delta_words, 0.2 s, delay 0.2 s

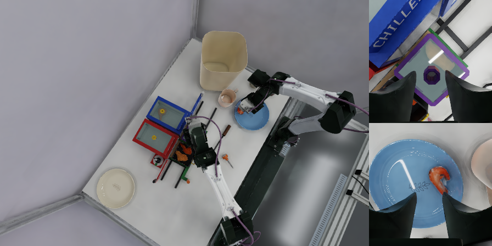R 353 915 253, -34 87 -37, -63 8 77, 43. L 45 893 103, -20 77 61, 95 0 30, 50. Camera 986, 0 98 18, 100 0 0

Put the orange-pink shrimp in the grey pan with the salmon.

R up 7 away 22 tipaway 5 cw 1 tipleft 2 open 1 L right 0 tipaway 0 close 1
